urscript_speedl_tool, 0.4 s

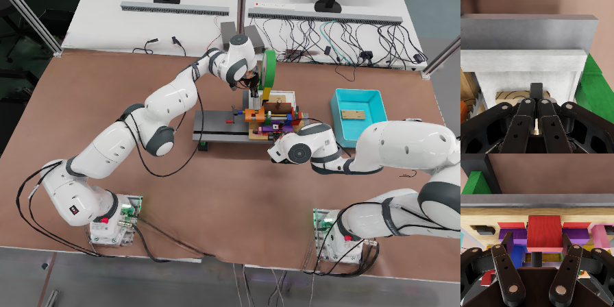R 240 937 517, 4 77 64, -100 1 5, 64. L 140 949 748, 30 95 2, 2 -3 100, 1. Camera 1113, 1 91 41, 100 -1 0

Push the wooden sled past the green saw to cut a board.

speedl(in_tool([-0.001, 0.001, 0.000, 0.00, 0.00, 0.00]), a=5) # right
rq_move(68) # right
speedl(in_tool([0.018, -0.001, 0.046, 0.00, 0.00, -0.01]), a=5) # left
rq_move(254) # left
